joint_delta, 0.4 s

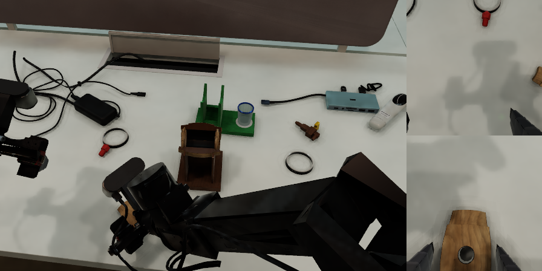R joints 56 116 66 7 2 0, 301 109 19, 44 57 -70, 79 -61 1, 53. L joints -1 73 62 -50 4 8, 310 292 152, 47 -8 -88, -16 -99 1, 86. Camera -37 -53 611, 68 7 -73, 11 -99 0

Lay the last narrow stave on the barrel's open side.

R484400446423516537499 L500500500500500500502
